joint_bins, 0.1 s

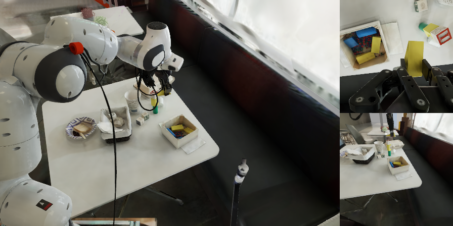R joints -17 22 -14 -102 8 133 33, 601 -339 220, 15 -7 -99, 92 38 11, 33. Camera -242 -365 904, 71 0 -70, 1 -100 0

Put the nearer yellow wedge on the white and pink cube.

128 128 130 127 132 132 127 0
